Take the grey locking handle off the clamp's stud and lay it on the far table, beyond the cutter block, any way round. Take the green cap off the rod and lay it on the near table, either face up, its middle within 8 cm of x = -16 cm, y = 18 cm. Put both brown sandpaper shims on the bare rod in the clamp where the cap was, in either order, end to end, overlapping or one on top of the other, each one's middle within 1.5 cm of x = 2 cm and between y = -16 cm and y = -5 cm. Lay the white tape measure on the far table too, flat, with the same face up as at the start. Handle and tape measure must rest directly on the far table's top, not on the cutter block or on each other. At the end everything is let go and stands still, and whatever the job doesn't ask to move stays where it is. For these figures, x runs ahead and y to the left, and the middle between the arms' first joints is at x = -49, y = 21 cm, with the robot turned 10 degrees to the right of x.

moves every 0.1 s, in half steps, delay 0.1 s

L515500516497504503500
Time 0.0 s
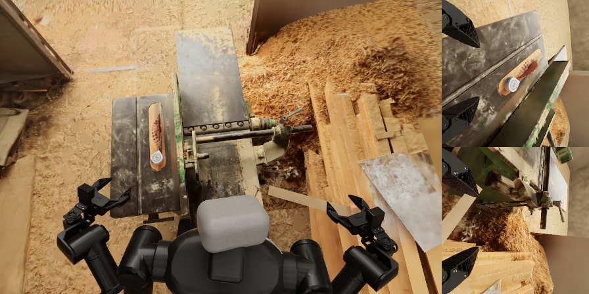C570 R621767294478560577596498529093e578748188 L399771309537559571590495457092e425748199

L530500533493506506500
L557498558488514510500
L575502575482522515500e393482565
L584506583480528520492e376474597
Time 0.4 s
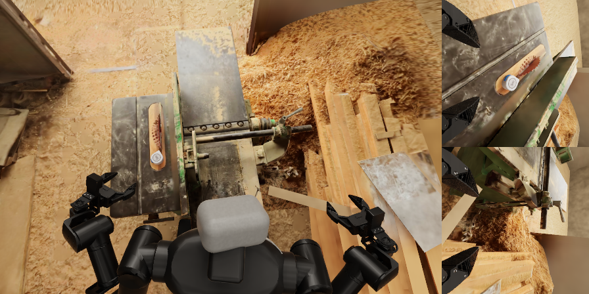C570 R621767294478560577596498529093e578748188 L406772317537567565588496453092e416747205

L583514580477528521492
L573520568483524517492
L557524558487518512500
L536528535491510507500
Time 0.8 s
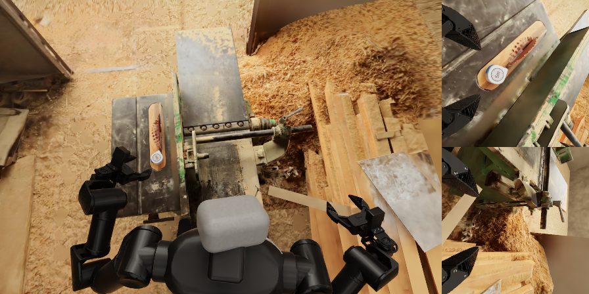C570 R621767294478560577596498529093e578748188 L420775332537579549580500440084e397743225

L523524524494508504500
L512516509495504502500
L503506503
hold
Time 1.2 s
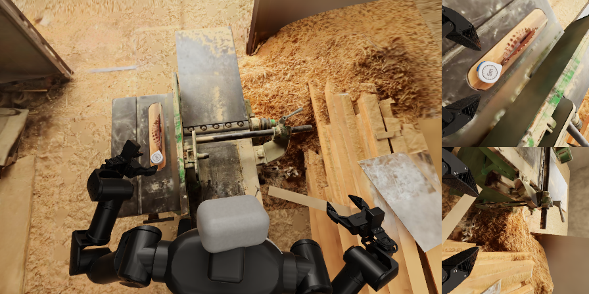C570 R621767294478560577596498529093e578748188 L424779336536582544577499437083e394742233

hold
hold
L509520510
L516540519
L521546518
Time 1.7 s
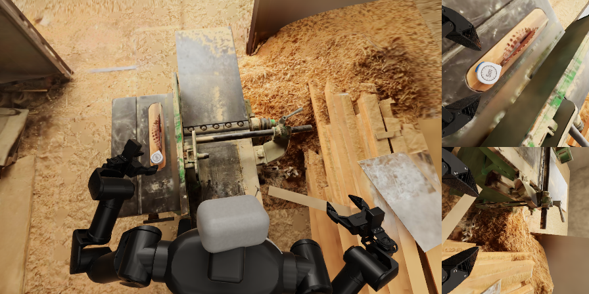C570 R621767294478560577596498529093e578748188 L425782337536582544578500437083e395742234

L519540518
L515532516
L514528514
L508516507501500498460
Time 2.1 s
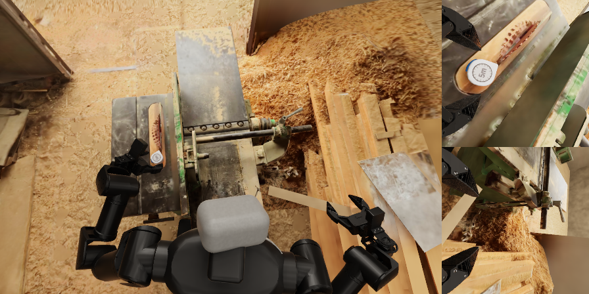C570 R621767294478560577596498529093e578748188 L428789341536582544577500437083e398745236

L506504502501500498460
L500500500500500500460
L500500500500500500460
L500500500500500500460
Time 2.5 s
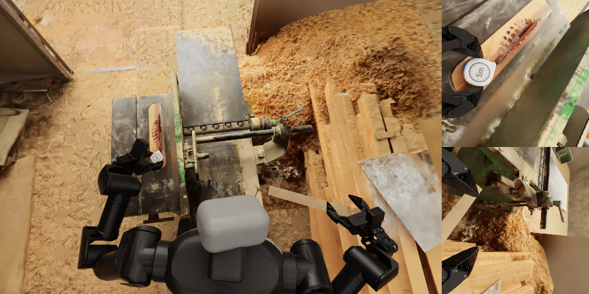C570 R621767294478560577596498529093e578748188 L429790341537582544577500437054e399746236

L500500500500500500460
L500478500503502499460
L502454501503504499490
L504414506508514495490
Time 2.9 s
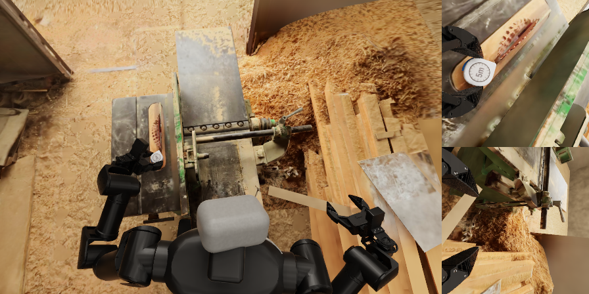C570 R621767294478560577596498529093e578748188 L429788341538582544577499436054e398745237

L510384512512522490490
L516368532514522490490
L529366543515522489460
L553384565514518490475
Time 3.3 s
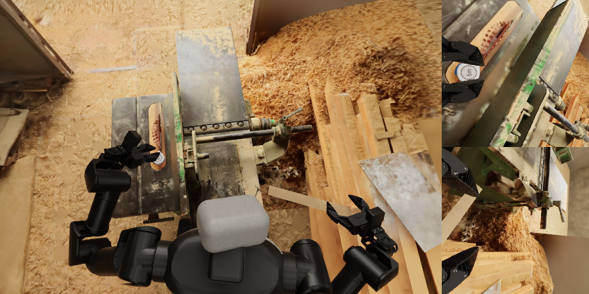C570 R621767294478560577596498529093e578748188 L433766344550575542566498425018e392740243

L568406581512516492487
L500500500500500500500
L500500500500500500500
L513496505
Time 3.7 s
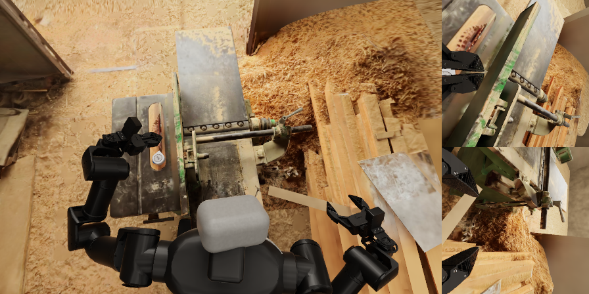C570 R621767294478560577596498529093e578748188 L439755352556571543561499421000e391736254

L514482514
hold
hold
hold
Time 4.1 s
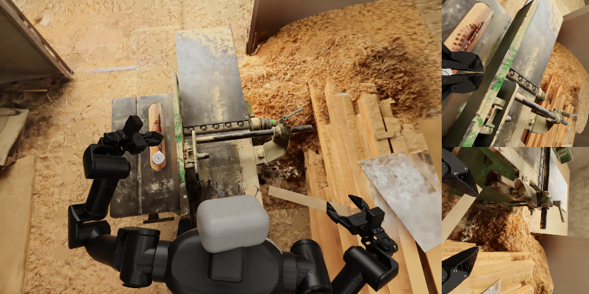C570 R621767294478560577596498529093e578748188 L441753353557571542560499420000e391736255

L488512487499496502500
L477524475497494503500
L464546454493488506533
L455560443490482509533
L455570438488480510540
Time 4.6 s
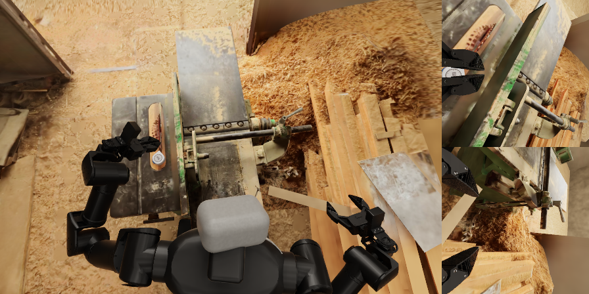C570 R621767294478560577596498529093e578748188 L435759347551574544565499424014e391738248

L455574438489478513540
L465570451490482509540
L479562460492488505538
L489546479494492504524
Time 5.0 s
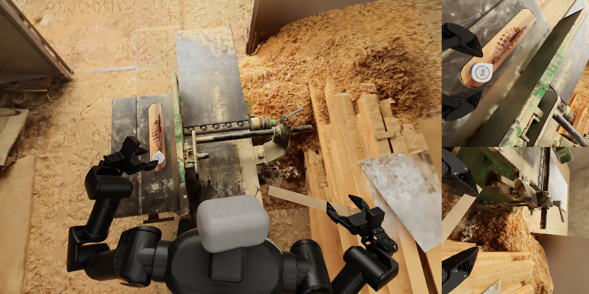C570 R621767294478560577596498529093e578748188 L427773337539581545575500434065e392740236

L498536489497496503512
L501520496
L501510496
hold
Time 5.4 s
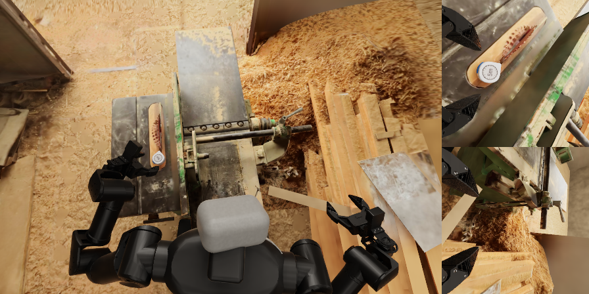C570 R621767294478560577596498529093e578748188 L426779335536582544577500436083e394742233

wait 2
L509522510
L516542521
L522544521
L520538520
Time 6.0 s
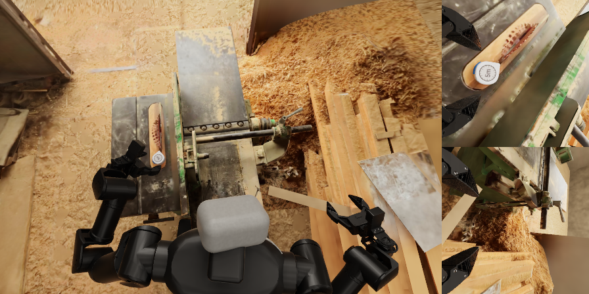C570 R621767294478560577596498529093e578748188 L427784337536582544577500437083e396743234

L517532517
L516528514
L509514510501500498460
L505502504501500498460
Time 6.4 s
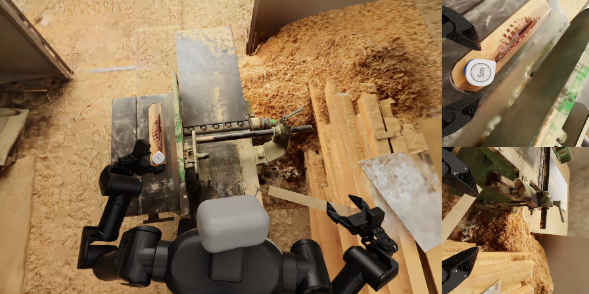C570 R621767294478560577596498529093e578748188 L430790341536582544577500437080e398746236

L501498503500500500460
L499498502500500500460
L500498500500500500460
L500498500500500500460
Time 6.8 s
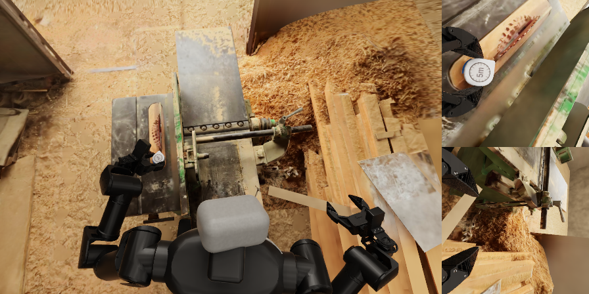C570 R621767294478560577596498529093e578748188 L431791341537582544577500437053e399746236

L500498500500500500460
L499476502503502499490
L501454503
L504416508508512496490
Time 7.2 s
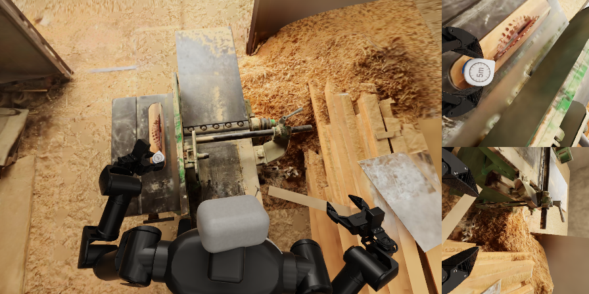C570 R621767294478560577596498529093e578748188 L431788340537582544577499436053e398745237

L510390512512520492490
L514372526514522490490
L523366536515522489490
L539374555514520490490
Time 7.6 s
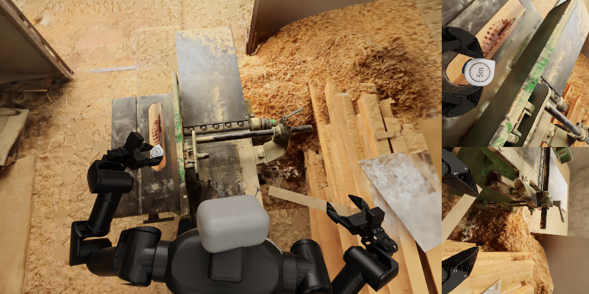C570 R621767294478560577596498529093e578748188 L434768343549576542567498426053e393740243

L553386571514516492490
L574416583509514493490
L585440594507510494490
L593474599503506497490
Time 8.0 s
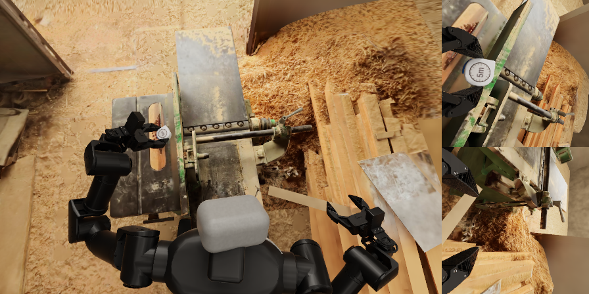C570 R621767294478560577596498529093e578748188 L446748357558570542559500420053e393734263

L599492601
L598518597500498500490
L597534594497492501490
L596554587494488504490
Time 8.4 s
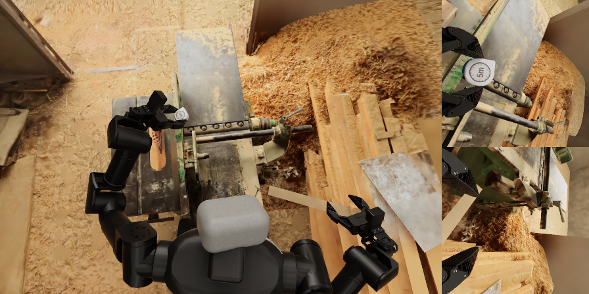C570 R621767294478560577596498529093e578748188 L464749378557569544561500421053e406732283

L592562586493486506490
L585576576491482507490
L580586572490478509490
L569592556488478508490
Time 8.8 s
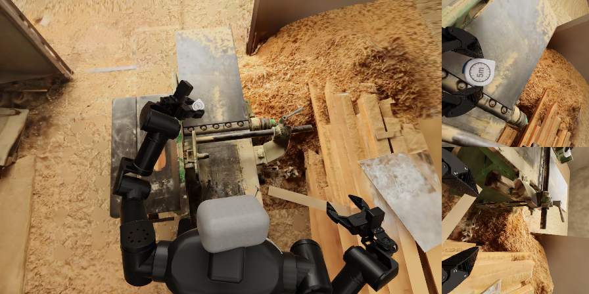C570 R621767294478560577596498529093e578748188 L479763395547575548571501430053e426733295

L557594543486480508490
L537582527489482507490
L524568515492484504490
L514548507495490502490
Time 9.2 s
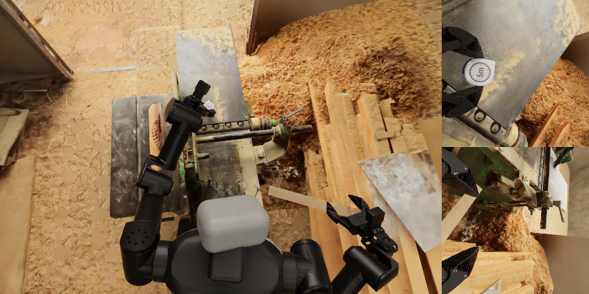C570 R621767294478560577596498529093e578748188 L488782403534581548581501441053e445733299

L509536503496496500490e509494503
L503526503e495496502
L496520505
L497510503500500500525
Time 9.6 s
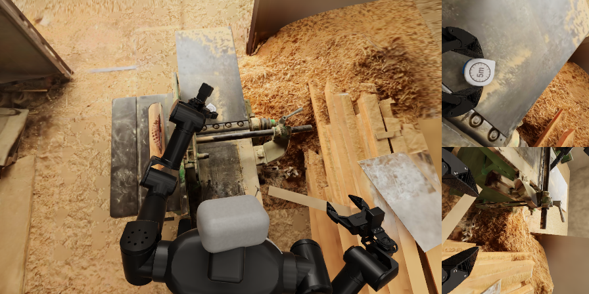C570 R621767294478560577596498529093e578748188 L489789404533582547582500443053e448733299

L501506498500500500525
L503500499500500500523
L503500499500500500510e491498501
Le490498503
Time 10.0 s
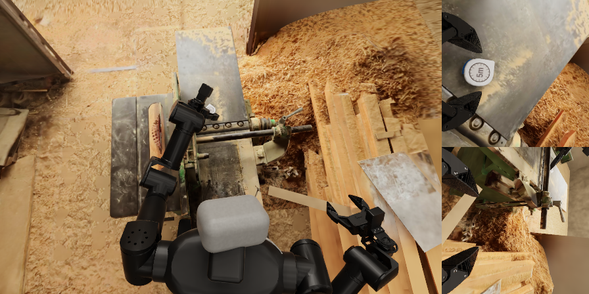C570 R621767294478560577596498529093e578748188 L489790404533582547583500444076e448733299

L495498502
L499496502
L499496502
L499496502
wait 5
R492492516501494496500 L498476495
R485484535502488490500 L493454489
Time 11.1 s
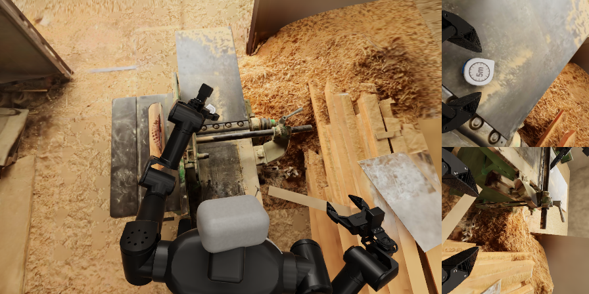C570 R620767295477560577595498530093e579748188 L489790404532582547583500444077e446733299

R472472564503474480500 L484424481514500490500
R463464582505466476500e586482526 L476408472526500482500
R454460600506454466491e608472542 L449406449532500478500
R449462607506444460491 L435402433534500477500
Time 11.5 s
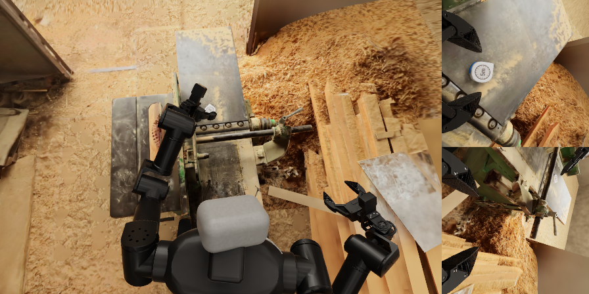C570 R615761308472562573587483547092e591745193 L486773399539573556582500443077e438739292

R449464607507440458480 L414414421529498481500
R453468604507440458485 L408426414526498482500e421548392
R456470601505442457479 L398440413519498488500
R458470600505442457485 L389452409511496493500
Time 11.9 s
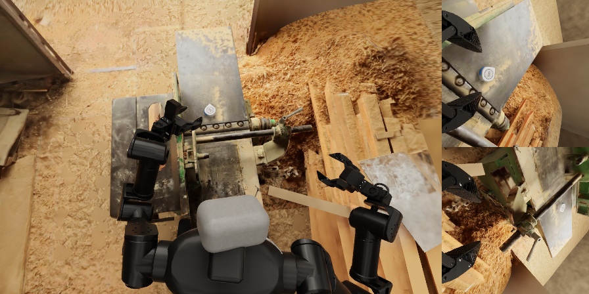C570 R605754329463568563551458576072e614736209 L471756383549555568582499442077e423750273

R458472600508440456479 L392460411503496499500
R458474600507442458485 L395466414499498504500
R460478596506448462479 L411470429495498507500
R480482565503468474485 L448484463496496505500
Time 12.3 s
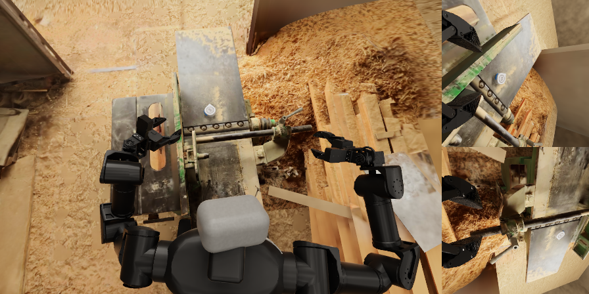C570 R595748349460577550501446584050e629719233 L451748365549553569582499443077e410751259

R476480574504464472490 L459484468497498503500
R464480591507458469495 L466488466495500502500
R453476604509458471500 L462484475496498505500
R461484588507468477500 L479494488
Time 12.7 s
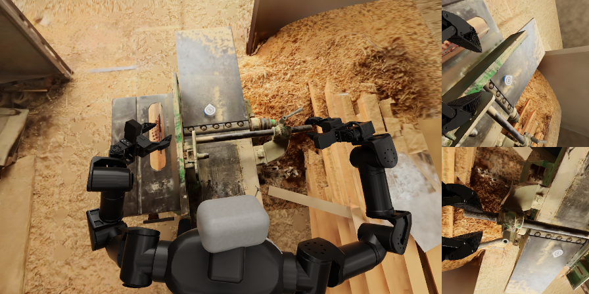C570 R589747364465584542466447578037e625716256 L444744358548556567582499442077e403747255

R469496572504476482500 L481498499
R480504548502484488500 L491502501
R486506531503490493500 L493502502
R494504515 L496502500
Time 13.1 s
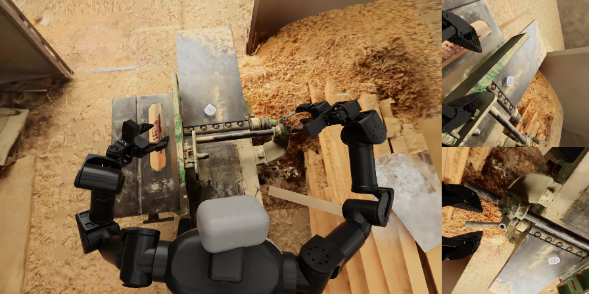C570 R584747376469587539448450569037e616714273 L442744357547557567582500443077e398743254

R496502505
hold
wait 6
R490520509
R480542518
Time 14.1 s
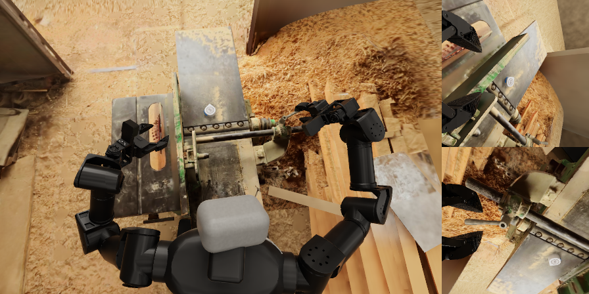C570 R583748378469587539446450568037e615714275 L442744357546557567583499444077e398743254

R477550517
R482548513
R488540510
R490534509
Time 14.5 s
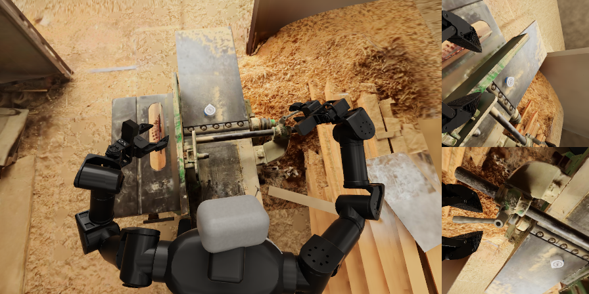C570 R579755382469586540446450568037e612716277 L442744357546557567583499444077e398743254

R495520502497500501463
R498508499497500501463
R501502498498500499474
R498502499500500500486
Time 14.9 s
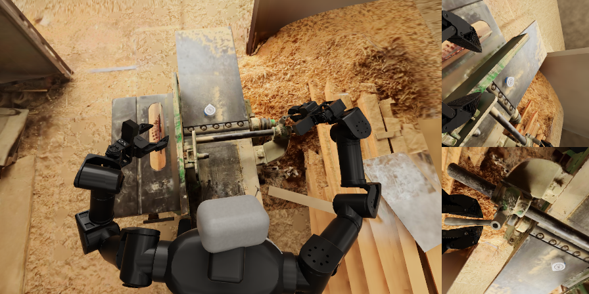C570 R578759383469587539446450568014e610717278 L442744357546557567583499444077e398743254

R498502499500500500486
R500500500500500500486
hold
R499480497
R499460497
R485448505500506504490
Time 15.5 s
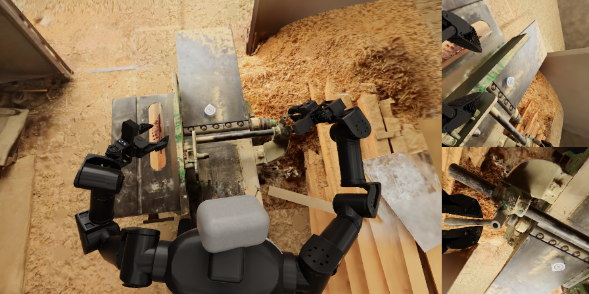C570 R578757382470587538446451569014e610717279 L442744357546557567583499444077e398743254

R470450512502510507490
R437474521502518511490
R416498526501526515490
R391530530501536522490
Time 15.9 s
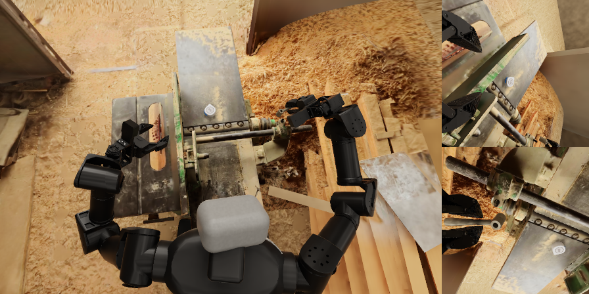C570 R571750386470585542458448574014e607719280 L442744357546557567583499444077e398743254

R378544536501546526490
R370556533500550530490
R370560533499554532490
R374568530499554532490
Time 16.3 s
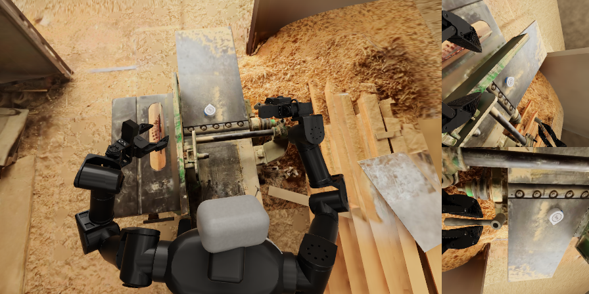C570 R549758395472579554498443582014e591732282 L442744357546557567583499444077e398743254

R374570530499552532490
R390574525498546527490
R402572521498540523490e402502510
R430568516497530518490e443488515
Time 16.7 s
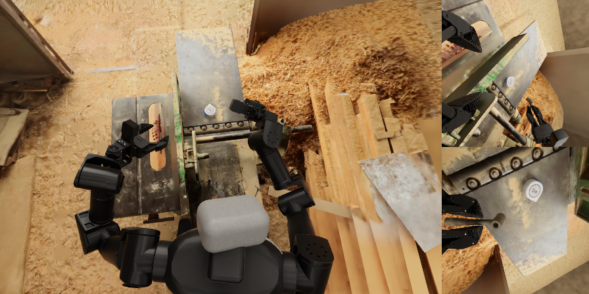C570 R526772402478573564539446575014e566739284 L442744357546557567583499444077e398743254

R448556515498520512490
R471542510498514506490
R483534504499508502490
R494526504
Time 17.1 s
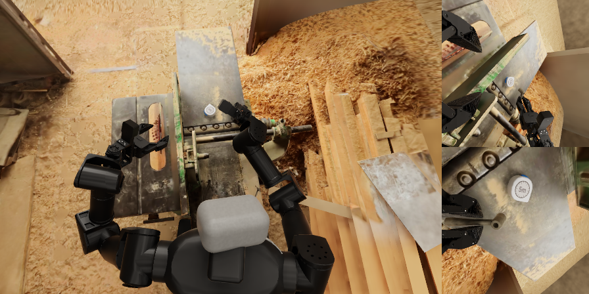C570 R516783405482573566554451569014e559737286 L442744357546557567583499444077e398743254

R500526500
R500514500500500500520e517492506
R499506497499500502520e520490510
R506496502501500498518
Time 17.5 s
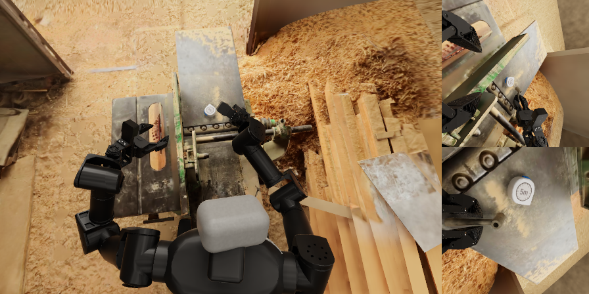C570 R515787405482573566555452568021e560736287 L442744357546557567583499444077e398743254

R504496501500500500507
hold
hold
hold
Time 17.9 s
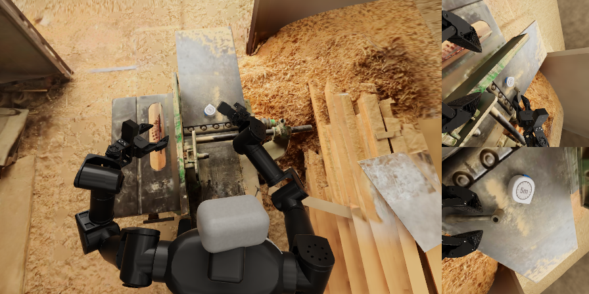C570 R516787405482572567555451568033e562735287 L442744357546557567583499444077e398743254

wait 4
R503480493
R506460483
R515440476503482486500
R524434470504464472500
R546434468508452460500e618446514
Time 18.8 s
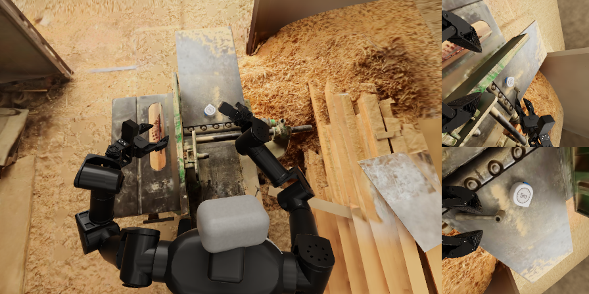C570 R518779400480574564546449573033e570734288 L442744357546557567583499444077e398743254

R553436462510444455500e628434505
R563448462509442452500
R560454465507442453500
R564462466507444453507
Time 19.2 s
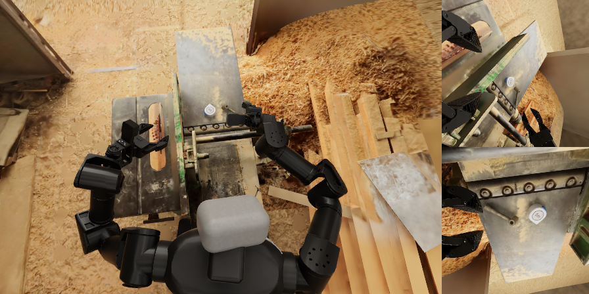C570 R528767392478577559497439579033e593722288 L442744357546557567583499444077e398743254

R565462469509444452507
R565468469507444453508
R564470471507444453505
R568470472509446454506
